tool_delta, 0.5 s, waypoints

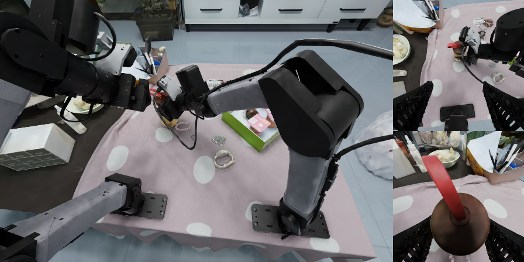R -140 446 432, -75 52 42, 50 1 87, 75. L -175 280 299, 12 83 55, 97 1 -22, 91. Camera 551, -4 82 57, 100 5 0

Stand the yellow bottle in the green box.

R503501500499501500484 L500500500500500500501
